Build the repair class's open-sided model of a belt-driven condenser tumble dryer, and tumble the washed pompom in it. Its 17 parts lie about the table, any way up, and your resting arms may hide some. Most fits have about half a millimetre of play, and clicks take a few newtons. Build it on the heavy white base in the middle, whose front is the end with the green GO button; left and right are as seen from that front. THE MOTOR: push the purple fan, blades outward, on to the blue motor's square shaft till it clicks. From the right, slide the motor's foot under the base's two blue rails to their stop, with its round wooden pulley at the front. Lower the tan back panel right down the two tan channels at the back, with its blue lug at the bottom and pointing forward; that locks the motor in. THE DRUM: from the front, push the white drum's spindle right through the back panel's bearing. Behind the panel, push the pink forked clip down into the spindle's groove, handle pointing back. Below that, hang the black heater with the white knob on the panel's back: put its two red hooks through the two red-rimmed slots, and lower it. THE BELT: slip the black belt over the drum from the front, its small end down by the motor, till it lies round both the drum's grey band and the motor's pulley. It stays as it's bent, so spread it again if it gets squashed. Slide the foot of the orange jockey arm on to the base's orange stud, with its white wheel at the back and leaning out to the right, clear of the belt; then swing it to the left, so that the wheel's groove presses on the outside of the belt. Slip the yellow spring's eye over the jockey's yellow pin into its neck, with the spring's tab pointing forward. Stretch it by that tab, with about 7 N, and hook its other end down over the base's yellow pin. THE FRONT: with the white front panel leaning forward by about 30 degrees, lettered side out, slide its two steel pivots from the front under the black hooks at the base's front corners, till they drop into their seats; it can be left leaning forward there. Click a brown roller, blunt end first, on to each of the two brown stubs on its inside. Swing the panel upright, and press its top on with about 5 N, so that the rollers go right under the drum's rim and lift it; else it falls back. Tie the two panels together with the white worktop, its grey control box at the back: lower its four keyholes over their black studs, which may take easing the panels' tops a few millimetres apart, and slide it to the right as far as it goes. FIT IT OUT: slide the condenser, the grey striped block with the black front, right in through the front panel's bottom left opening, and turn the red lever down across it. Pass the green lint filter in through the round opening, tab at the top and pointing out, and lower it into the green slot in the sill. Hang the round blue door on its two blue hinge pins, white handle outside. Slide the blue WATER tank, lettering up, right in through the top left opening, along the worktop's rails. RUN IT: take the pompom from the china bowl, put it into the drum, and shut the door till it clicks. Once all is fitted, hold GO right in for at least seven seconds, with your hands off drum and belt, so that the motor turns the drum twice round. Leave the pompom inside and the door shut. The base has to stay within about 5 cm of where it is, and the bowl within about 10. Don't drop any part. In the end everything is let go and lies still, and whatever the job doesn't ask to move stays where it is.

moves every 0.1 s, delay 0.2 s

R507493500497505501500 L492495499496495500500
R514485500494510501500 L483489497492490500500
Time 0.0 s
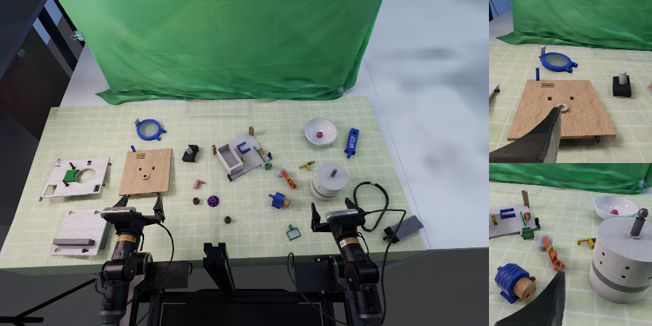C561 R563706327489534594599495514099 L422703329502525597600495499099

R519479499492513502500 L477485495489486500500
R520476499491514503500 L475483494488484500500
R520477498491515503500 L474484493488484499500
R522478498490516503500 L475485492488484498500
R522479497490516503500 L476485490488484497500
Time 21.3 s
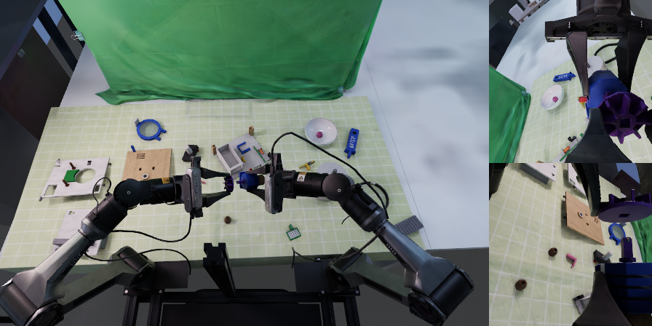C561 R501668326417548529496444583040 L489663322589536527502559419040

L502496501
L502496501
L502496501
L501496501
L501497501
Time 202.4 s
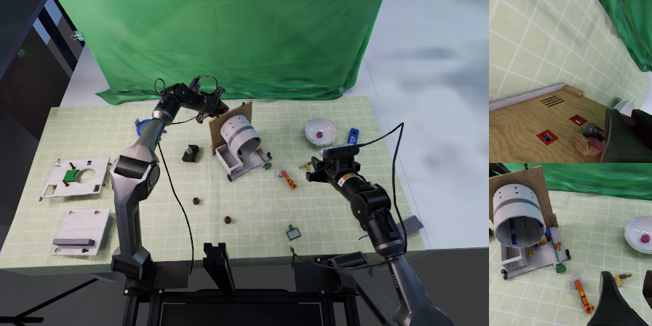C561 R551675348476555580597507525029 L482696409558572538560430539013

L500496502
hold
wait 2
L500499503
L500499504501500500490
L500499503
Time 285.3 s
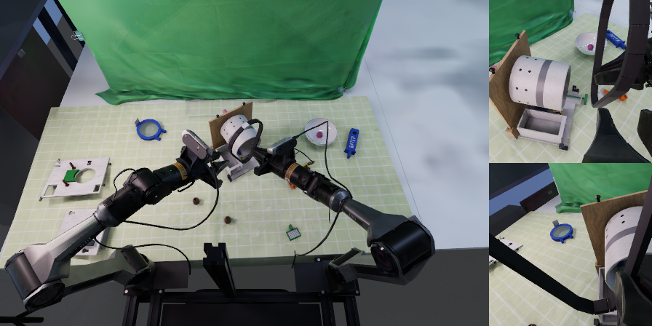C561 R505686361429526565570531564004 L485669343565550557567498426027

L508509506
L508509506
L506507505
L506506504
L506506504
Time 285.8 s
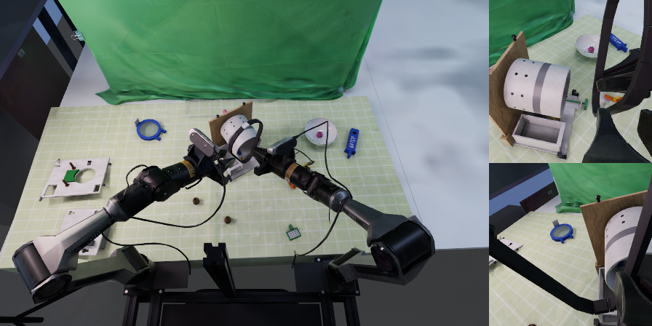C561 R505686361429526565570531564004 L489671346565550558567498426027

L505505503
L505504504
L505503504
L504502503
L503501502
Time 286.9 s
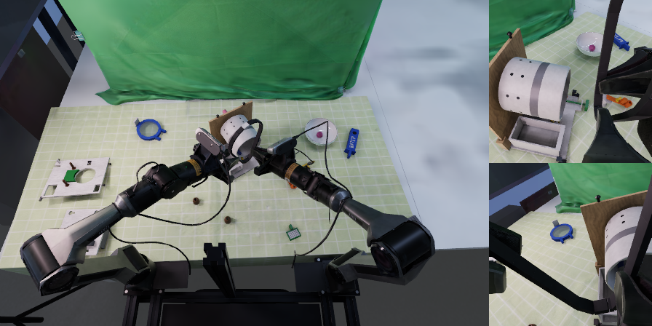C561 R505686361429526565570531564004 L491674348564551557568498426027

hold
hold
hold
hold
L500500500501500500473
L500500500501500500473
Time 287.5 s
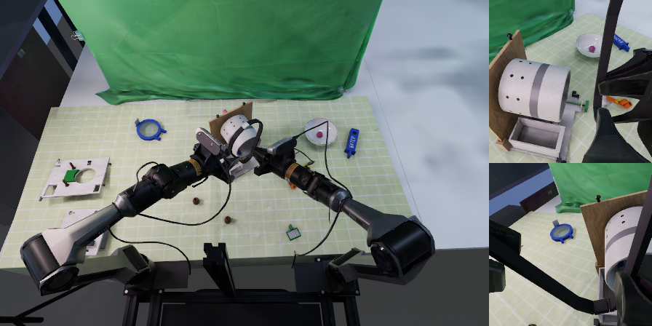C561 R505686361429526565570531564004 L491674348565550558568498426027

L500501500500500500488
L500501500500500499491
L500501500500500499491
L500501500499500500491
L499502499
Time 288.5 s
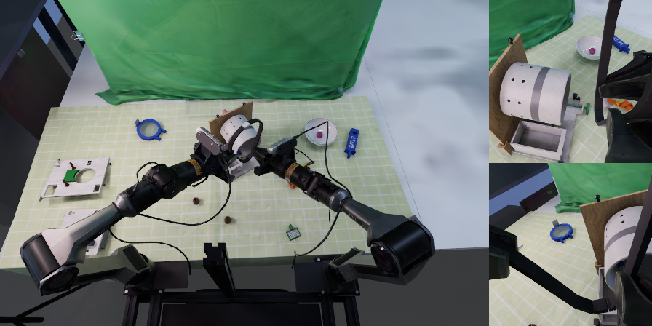C561 R505686362429526565570531564004 L491673348565549558567499426010

hold
hold
hold
hold
hold
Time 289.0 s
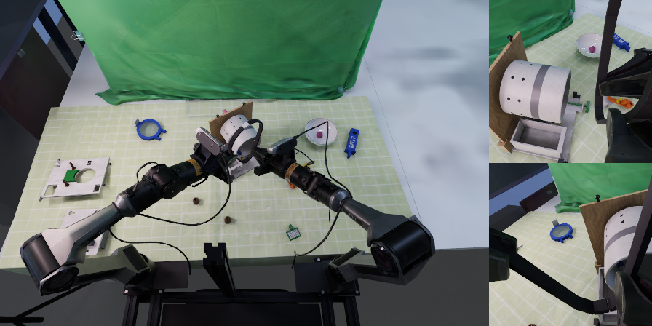C561 R505686362429526565570531564004 L491674348564550558567499426010

R500500500500500500514
R500500500500500500511
R500500500500500500507
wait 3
R506498495
R510496491
R513497489
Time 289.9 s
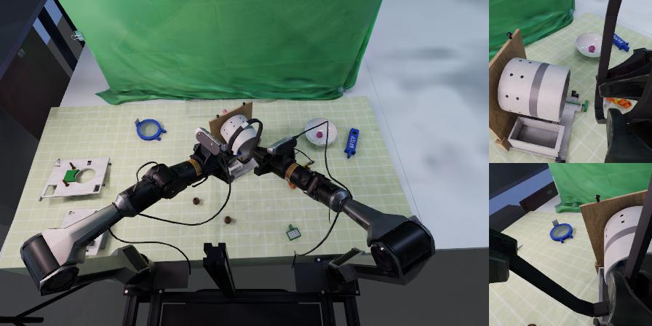C561 R505686361429526565570530564013 L491674348565550557568497426011

R511503491
R510505492
R510505493
R510505493
R510505493
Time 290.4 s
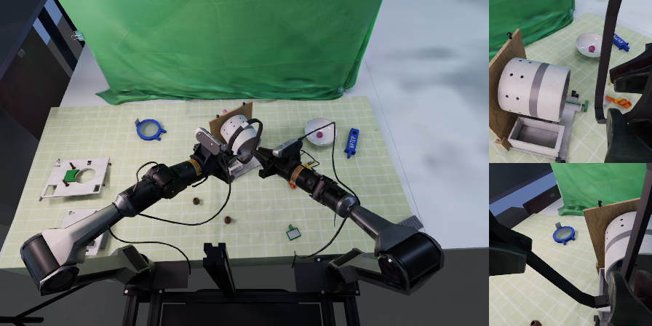C561 R508683358428524565570529566013 L491674348565550557568497426011

R509505493
R509505494
R508505495497501500500
R506506497497501500500
R504507498
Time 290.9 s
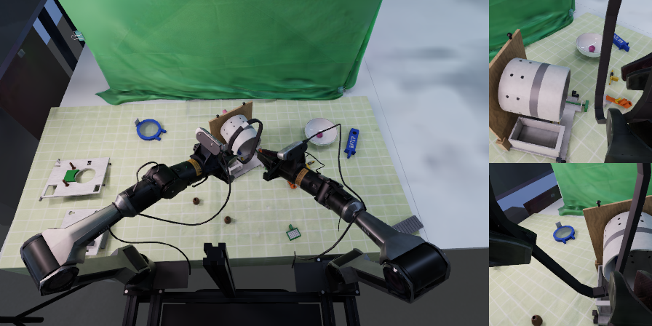C561 R511682356428524565569529566013 L491674348565550557568497426011

R503507499
R503506499
R503506499
R503505499
R502503500
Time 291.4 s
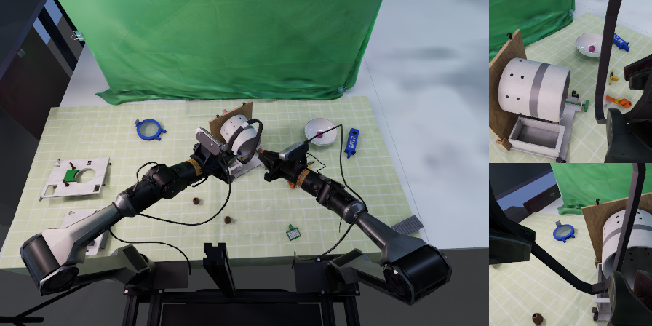C561 R511682355428525565570530565013 L491674348565550557568497426011

hold
hold
hold
R502499498
R504498496
R512494497502503499500
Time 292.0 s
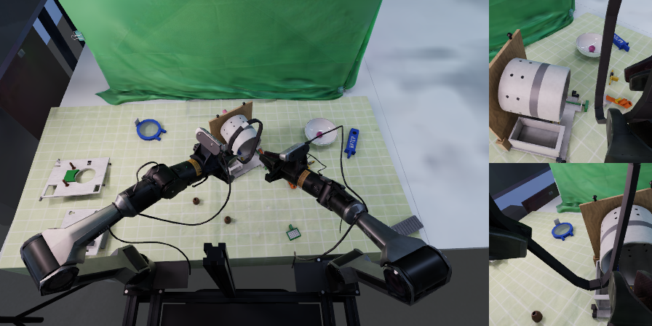C561 R512683355429526565570531564013 L491674348565550557568497426011

R518491499503505498500
R527487508505511497500
R534485515506516495500
R527491514504513496500
R530489515504514495500
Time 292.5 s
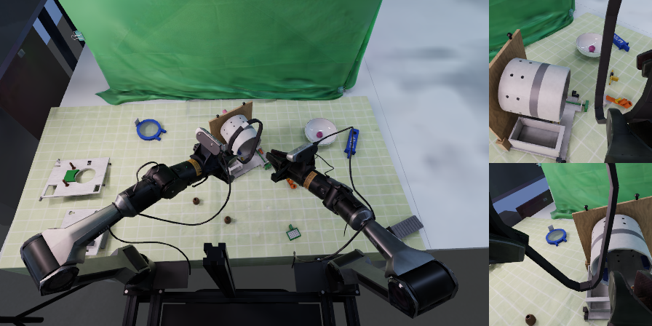C561 R519678355435523572576526560013 L491674348565550557568497426011

R534485516504516494500
R528486514504514495500
R532487512502515494500
R537488511501517493500
R544489510499520492500
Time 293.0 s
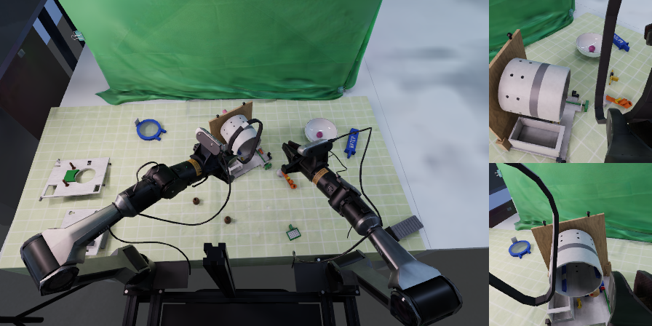C561 R531675360451524584587518546013 L491674348565550557568497426011

R547491508498521491500
R539494505498517493500
R535496497495514493500 L504499495501502501491
R533497489492512493500 L507498489501505502491
R526502480487507492500 L514497478501510505491
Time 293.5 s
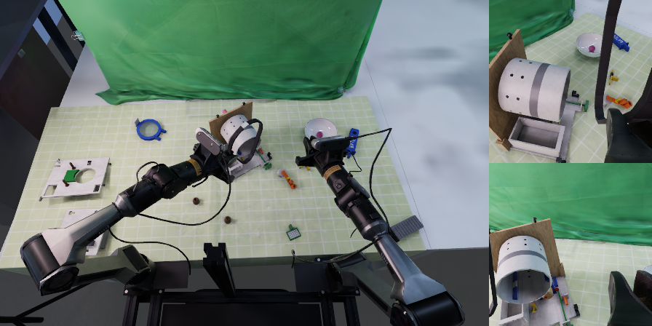C561 R547673362475530592597509523013 L491674348565550557567498426011

R515508474483501493500 L519496469501515508491
R505508479486498496500 L516497473500512507491
R495507477488494498500 L519505477501512507491
R489505475488490499500 L524514478501512507491
R487502477490490498500 L523517482501511507491
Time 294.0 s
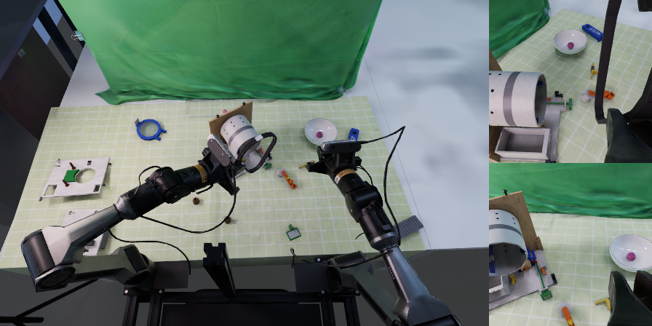C561 R554675354483548586598505517013 L498673338570554548554505416011

R489500485494492499500 L522524494502506505491
R494498493497496500500 L522528506502502502491
R497497498 L522533512502499500491
R497496499 L520535518502498495491
R498496500 L518533524502497491491
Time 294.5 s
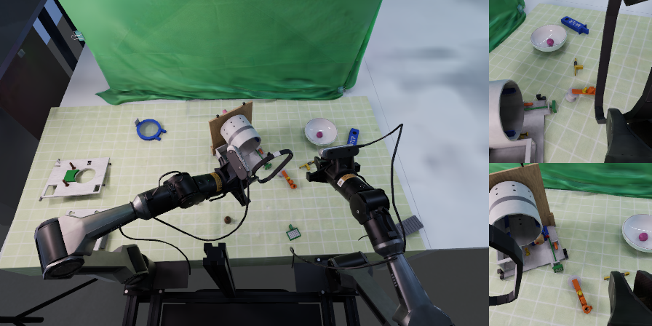C561 R551677348476555580597506524013 L508682336570556543545512411011

R498496500 L514526524502497490491
R499497500 L504527526500497489491
R499498500 L497530526499498490491
L494530523498500491491
L488523526499500490491
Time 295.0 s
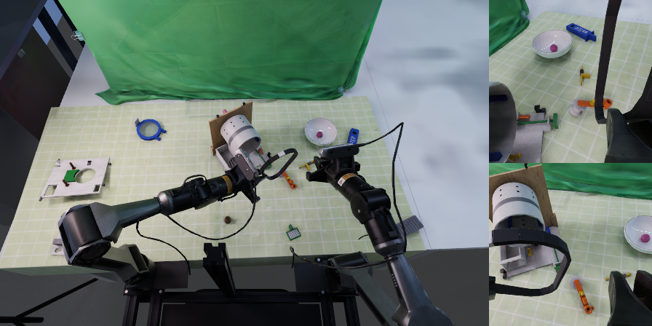C561 R551676348475555580597507525013 L513695345576546547548510413011

L483516531499498488491
L481511532499498487491
L477511532500497488491
L474511532501497489491
L476510527501497492491
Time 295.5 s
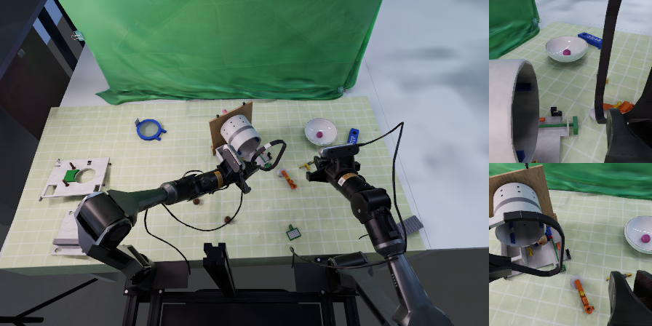C561 R551676348475555580597507525013 L507702357581534548549504413011

L481515521501498494491
L486520515500498497491
L491517509
L493518506
L494517506
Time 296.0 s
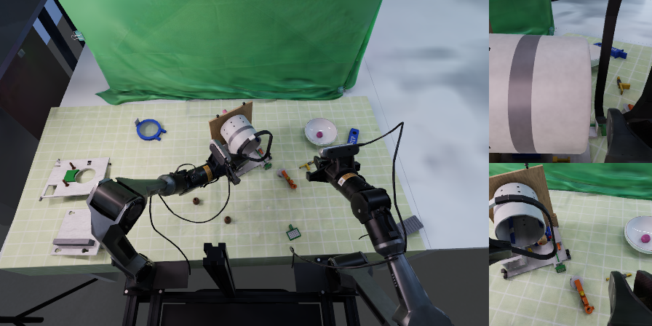C561 R551675348475555580597507525013 L500707365583526550551501414011

L494518506
L494514506
L493512505
L493511505
L493512505
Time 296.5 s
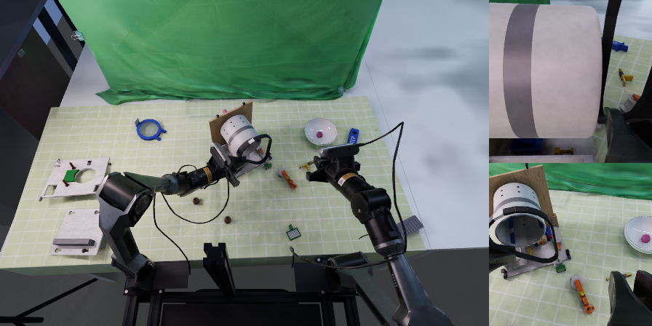C561 R551675348475555580597507525013 L500712366583526549551501414011

L494512506
L494512505
L494511505
L494508505
L494506504
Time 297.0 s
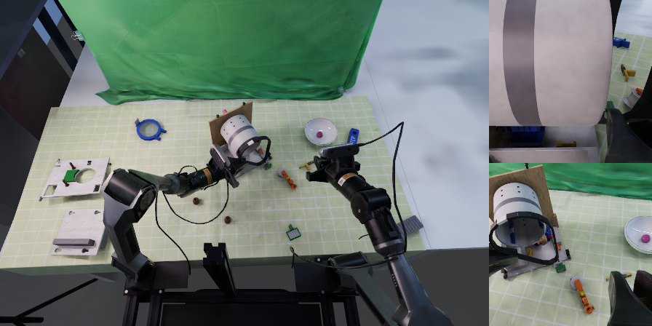C561 R551675348475555580597507525013 L500715366583526549551501414011

L494504504
L495504504
L495504504
L495504503
L495503503
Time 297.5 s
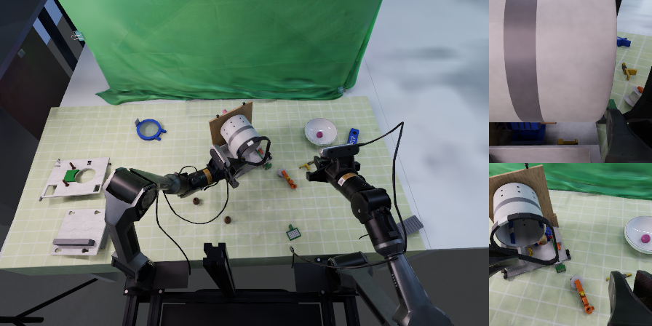C561 R551675348475555580597507525013 L499716367583526549551501414011

L497502502
hold
hold
hold
hold
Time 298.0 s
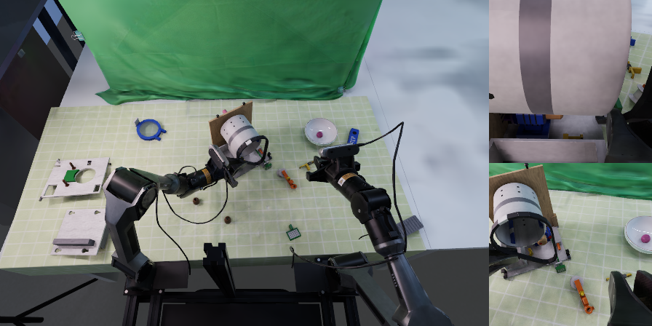C561 R551675348475555580597507525013 L498717368582526551552500415011

L497501501499500500491
L495501502497500501491
L496501501496500500491
L499501499495501499491
L501499499495501498491
L501499499495501497491
L500499501496501498491
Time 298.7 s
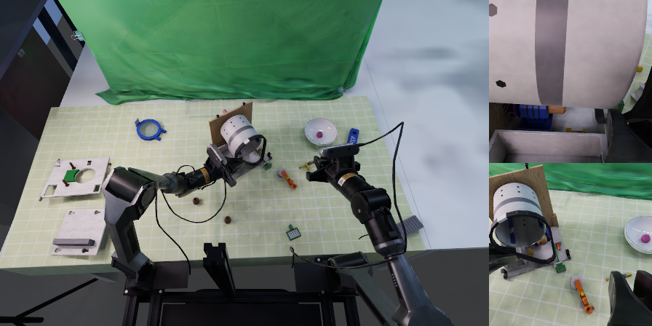C561 R551675348475555580597507525013 L497717368582528550553495415011

L500499503
L500499504
L500499506
L499499507502500500491
L498498507502500501491
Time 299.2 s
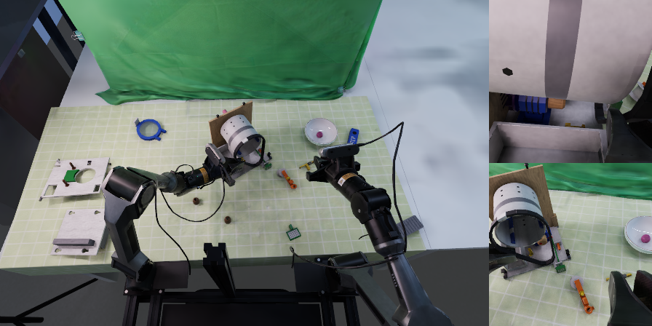C561 R551675348475555580597507525013 L496718368583528549553491416011

L498497507503501502491
L498497508504501502491
L498498508504501502491
L498499508504501503491
L498498509504501503491
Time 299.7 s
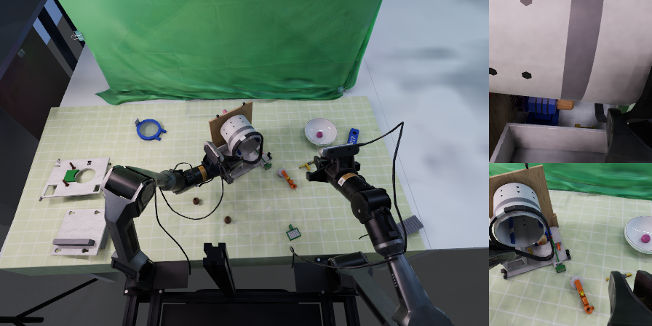C561 R551675348475555580597507525013 L494718371582528550553493416011

L498498509505501503491
L497499509504501503491
L497499509504501503491
L497499509504501503491
L497499509504501503491
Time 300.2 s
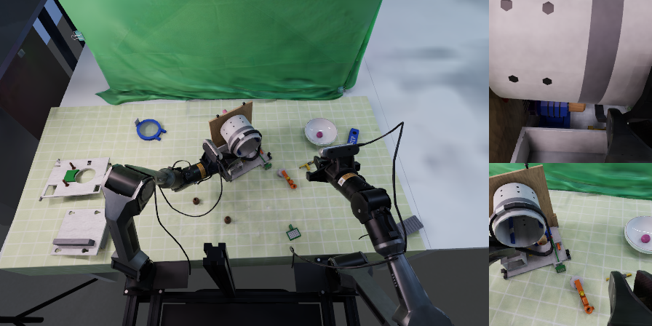C561 R551675348475555580597507525013 L493718374582528551553498416011

L498499506503501503491
L500499504502501502491
L501499502
L501499502
L501499502
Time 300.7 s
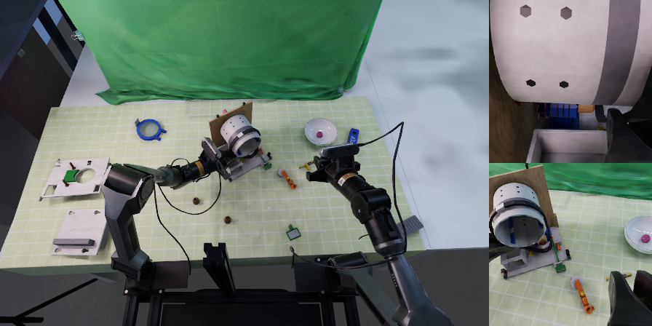C561 R551675348475555580597507525013 L492718375581528551553500415011

L501499502
L501500502
hold
hold
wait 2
L500497501499499500491
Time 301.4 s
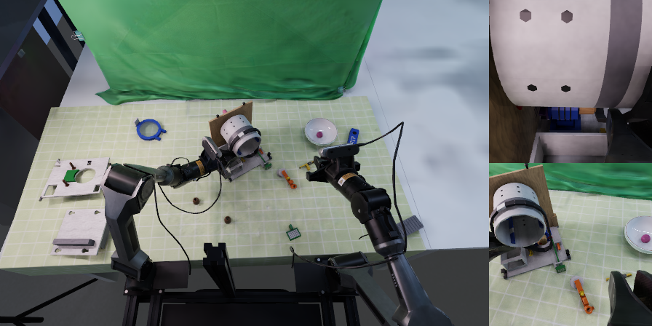C561 R551675348475555580597507525013 L492718376581528551553502415011

L500495502497499500491
L498495504
L497494505
L496494506
L495495507
L495495508
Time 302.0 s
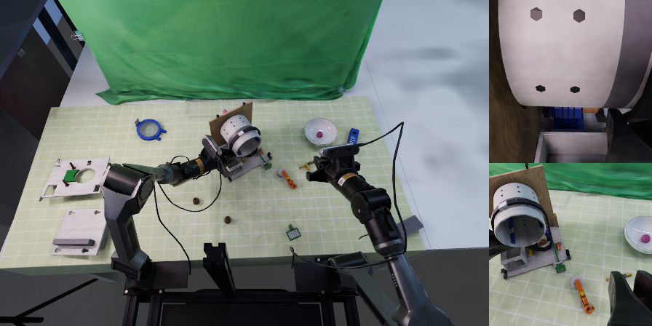C561 R551675348475555580597507525013 L491718377581530551553501415011

L495495508
L497496506
L499496503
L500496501
L501496501
